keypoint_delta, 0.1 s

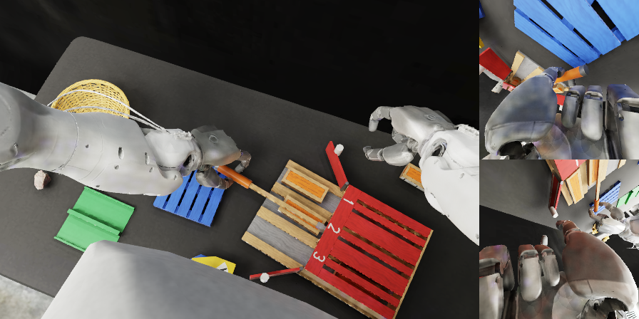R 256 700 311, -33 94 12, -33 1 -94, 35, tips -46 -74 196, -43 -119 194, -21 -78 98, -2 -81 93, 17 -87 81. L -12 808 274, 21 97 -16, 52 3 85, 16, tips -41 87 192, -41 111 191, -19 78 100, 0 81 94, 19 84 83. Camera 842, 0 93 36, 100 0 0

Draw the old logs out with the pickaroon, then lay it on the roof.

R500500500502500504499500496t500500500i500501500 L489499506493500487509501513t500500500i500500500
